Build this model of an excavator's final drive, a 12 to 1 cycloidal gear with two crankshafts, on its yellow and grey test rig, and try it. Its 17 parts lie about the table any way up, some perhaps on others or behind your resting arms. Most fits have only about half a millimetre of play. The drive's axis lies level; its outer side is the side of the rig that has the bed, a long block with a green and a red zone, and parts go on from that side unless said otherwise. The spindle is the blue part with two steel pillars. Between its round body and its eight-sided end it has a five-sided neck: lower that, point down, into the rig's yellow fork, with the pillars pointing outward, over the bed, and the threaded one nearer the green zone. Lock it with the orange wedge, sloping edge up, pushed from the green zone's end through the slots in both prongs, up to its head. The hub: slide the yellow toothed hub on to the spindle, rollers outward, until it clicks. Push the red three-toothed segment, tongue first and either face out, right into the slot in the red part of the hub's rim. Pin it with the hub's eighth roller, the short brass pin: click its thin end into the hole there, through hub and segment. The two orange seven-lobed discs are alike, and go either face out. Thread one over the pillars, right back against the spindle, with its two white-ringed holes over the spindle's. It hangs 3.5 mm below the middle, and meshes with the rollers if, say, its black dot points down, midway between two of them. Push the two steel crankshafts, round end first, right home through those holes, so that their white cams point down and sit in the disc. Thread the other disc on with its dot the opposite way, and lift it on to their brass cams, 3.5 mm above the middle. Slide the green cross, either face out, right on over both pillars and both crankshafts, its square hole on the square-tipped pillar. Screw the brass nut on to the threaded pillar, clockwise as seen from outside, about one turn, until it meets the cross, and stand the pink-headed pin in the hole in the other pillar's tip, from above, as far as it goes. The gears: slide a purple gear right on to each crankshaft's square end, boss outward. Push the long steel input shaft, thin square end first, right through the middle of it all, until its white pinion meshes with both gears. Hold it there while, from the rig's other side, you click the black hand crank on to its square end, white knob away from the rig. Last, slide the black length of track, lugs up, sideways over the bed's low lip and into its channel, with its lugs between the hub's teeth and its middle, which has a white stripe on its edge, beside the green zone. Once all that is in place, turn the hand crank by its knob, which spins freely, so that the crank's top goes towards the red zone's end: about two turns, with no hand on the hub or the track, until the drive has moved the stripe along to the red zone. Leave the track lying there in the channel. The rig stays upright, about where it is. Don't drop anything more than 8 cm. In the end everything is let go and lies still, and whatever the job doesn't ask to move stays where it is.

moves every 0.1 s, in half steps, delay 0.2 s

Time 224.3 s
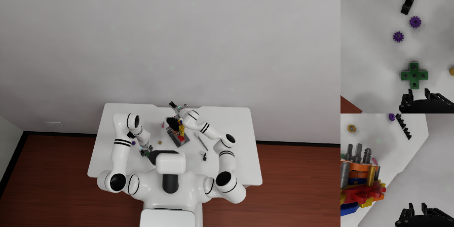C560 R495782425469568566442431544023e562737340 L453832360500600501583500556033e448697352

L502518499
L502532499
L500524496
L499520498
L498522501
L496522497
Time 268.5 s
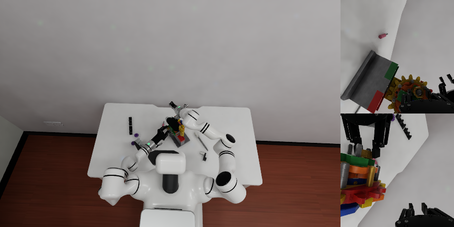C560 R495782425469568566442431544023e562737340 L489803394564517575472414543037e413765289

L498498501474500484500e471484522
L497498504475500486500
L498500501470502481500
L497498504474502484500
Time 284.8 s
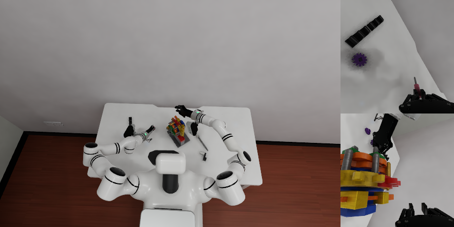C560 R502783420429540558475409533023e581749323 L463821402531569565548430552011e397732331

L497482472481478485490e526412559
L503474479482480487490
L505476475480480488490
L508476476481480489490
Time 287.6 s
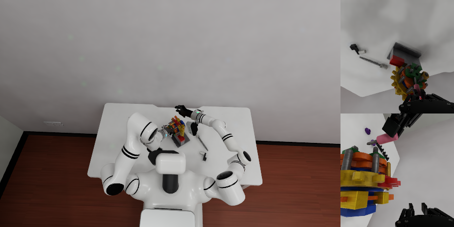C560 R502783420429540558475409533023e581749323 L495785383530578555412500548011e472668328

L502514504e535526489
L500514500e534522483
L504506498
hold
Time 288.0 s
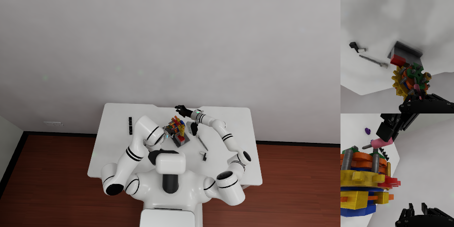C560 R502783420429540558475409533023e581749323 L496788383530577557412500547011e478672325

hold
hold
L498502501502502499490
L498506501502504499490
L496512497
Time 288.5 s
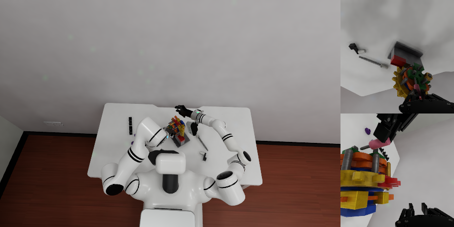C560 R502783420429540558475409533023e581749323 L496788384531576557412500548011e480673324

L499512498e528524488
L500512500e534528483
L504510498
L502510499
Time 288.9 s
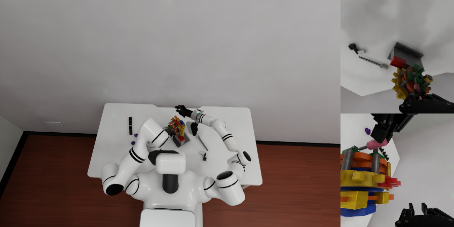C560 R502783420429540558475409533023e581749323 L495790383531576557412500547011e481675324

L500500500500500500490
hold
hold
hold
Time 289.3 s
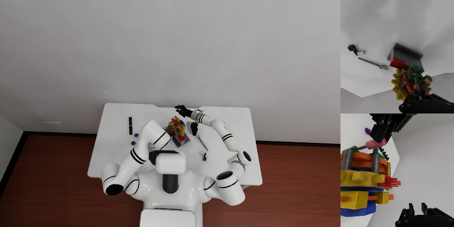C560 R502783420429540558475409533023e581749323 L495791383530577556412500548011e483676323

hold
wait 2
L503496501501504497490
L507492501502510495490
L503494501501506497490
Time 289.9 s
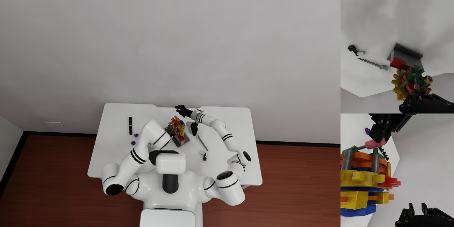C560 R502783420429540558475409533023e581749323 L495791383531576556413500548011e483676324

Le508504494
Le511504490
hold
hold
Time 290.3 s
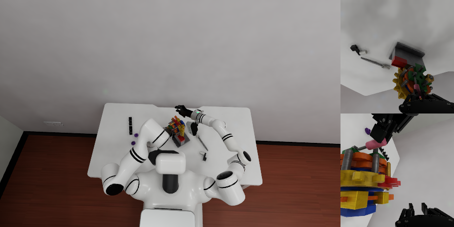C560 R502783420429540558475409533023e581749323 L496790383534576556414501551011e482676325

hold
L501498502502502499490
L501500502502506499490
L500506500
L500506500
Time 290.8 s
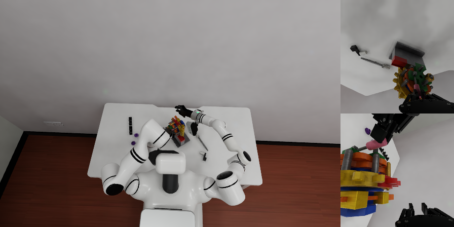C560 R502783420429540558475409533023e581749323 L496790383535575556415500553011e482677325

L501506502e516516492
L501506502e520518490
L500500500
L500500500500500500490
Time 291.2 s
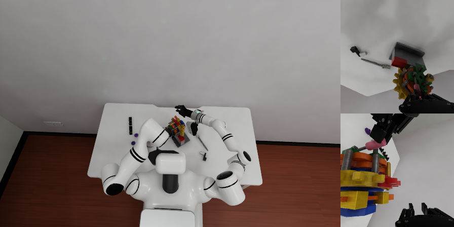C560 R502783420429540558475409533023e581749323 L496790383535575555415501553011e481677326

hold
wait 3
L502496499500504500490
L504492498500508500490
L500494500
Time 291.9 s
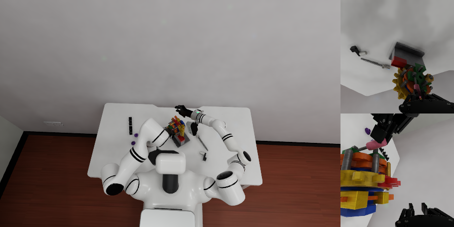C560 R502783420429540558475409533023e581749323 L496790383536576555416501554011e481677326

hold
hold
hold
hold
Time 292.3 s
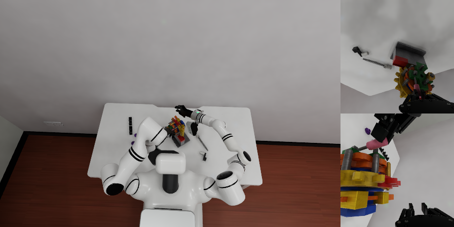C560 R502783420429540558475409533023e581749323 L496789383537575554417501556011e480676327

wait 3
L498502501500504500490
L497504499501510502490
L498506501501506502490
L501506502
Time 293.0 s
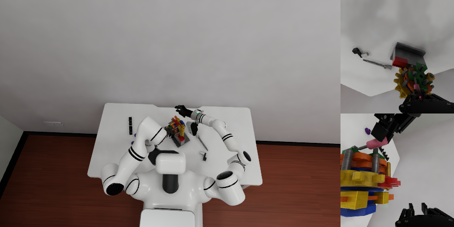C560 R502783420429540558475409533023e581749323 L495790383538576553419500558011e479676328

L502508499
L502510499
L502508499
L502504499
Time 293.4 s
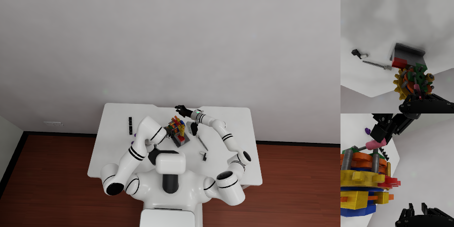C560 R502783420429540558475409533023e581749323 L495791383538576553419500558011e479677329

hold
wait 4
L501504497500504500490
L501508497500506500490
L498506501
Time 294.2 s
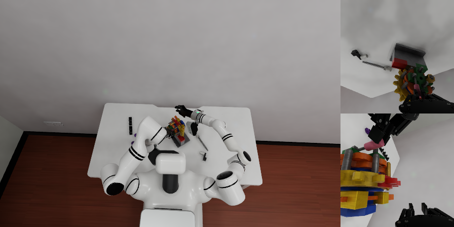C560 R502783420429540558475409533023e581749323 L496791383539575553420500560011e479678329

hold
hold
hold
L500506500
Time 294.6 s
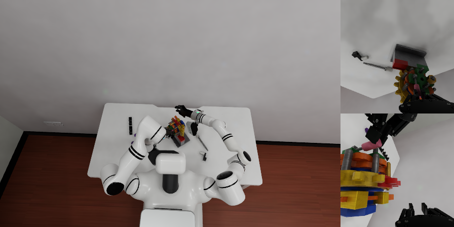C560 R502783420429540558475409533023e581749323 L496792383540575552421500561011e479680330

L500510500
L500512500
L500510500500502500490
L500510500
L500512500
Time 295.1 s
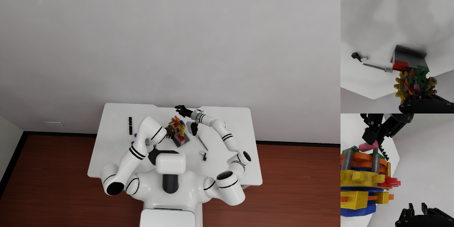C560 R502783420429540558475409533023e581749323 L496794383540576552421500561011e479681331

L500508500
hold
hold
hold
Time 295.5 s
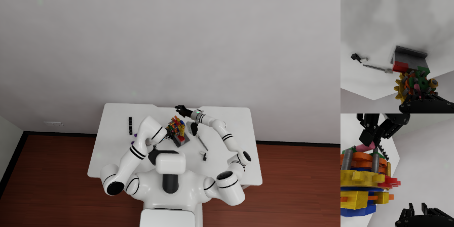C560 R502783420429540558475409533023e581749323 L496795383540575552421500562011e479683332

L500502500500502500518
L500502500500502500518
L499502498500500500515
hold
hold
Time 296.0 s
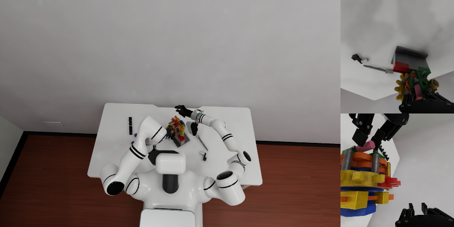C560 R502783420429540558475409533023e581749323 L496796383541575551422500562028e479683332

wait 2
L498494496
L495492496
L495490496
L494488496
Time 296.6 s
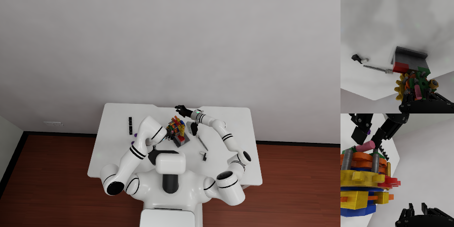C560 R502783420429540558475409533023e581749323 L495795382541576551422500562028e479682332

L491480491
L486474487
L484466481
L481462480
